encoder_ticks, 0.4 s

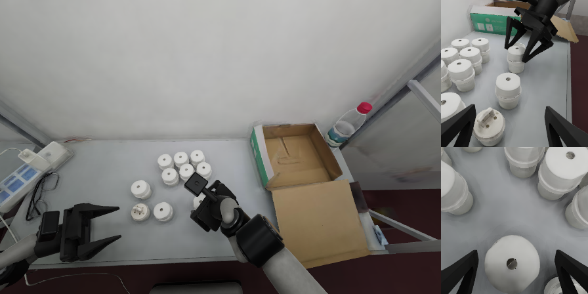R joints -3 40 -26 -128 8 56 -31, 441 -63 55, 36 52 -77, 82 -58 -1, 73. L joints -1 77 -31 -113 42 -24 -42, 381 143 113, 30 -92 -24, -95 -31 0, 65. Camera 299 -96 579, 53 -5 -84, -4 -100 3
2012,2506,1756,597,2144,2683,1701,73,2039,2918,1696,761,2521,1770,1572,65

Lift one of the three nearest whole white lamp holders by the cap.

2012,2507,1752,596,2140,2677,1700,74,2039,2918,1696,761,2521,1770,1572,66
